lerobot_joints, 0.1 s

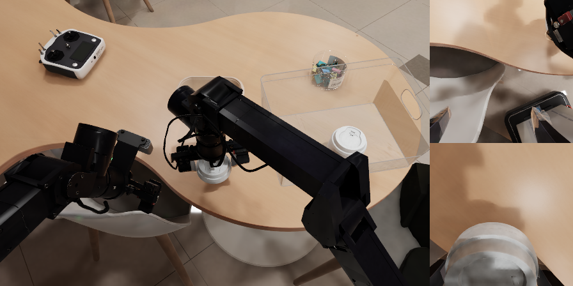R joints 45 142 140 -81 4 35, 371 37 61, 9 1 -100, 15 -99 1, 82. L joints -19 75 54 -40 3 8, 305 199 101, 40 -19 -90, -43 -90 0, 87. Camera 2 2 699, 56 4 -83, 1 -100 -5
{"right_j1.pos": 44.6, "right_j2.pos": 142.2, "right_j3.pos": 139.8, "right_j4.pos": -81.4, "right_j5.pos": 4.1, "right_j6.pos": 34.7, "right_grip.pos": 93, "left_j1.pos": -19.0, "left_j2.pos": 75.3, "left_j3.pos": 54.3, "left_j4.pos": -40.1, "left_j5.pos": 3.0, "left_j6.pos": 7.8, "left_grip.pos": 99}

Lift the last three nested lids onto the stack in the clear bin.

{"right_j1.pos": 44.7, "right_j2.pos": 139.1, "right_j3.pos": 136.0, "right_j4.pos": -79.9, "right_j5.pos": 4.3, "right_j6.pos": 35.2, "right_grip.pos": 76, "left_j1.pos": -19.0, "left_j2.pos": 75.3, "left_j3.pos": 54.3, "left_j4.pos": -40.1, "left_j5.pos": 3.0, "left_j6.pos": 7.8, "left_grip.pos": 100}
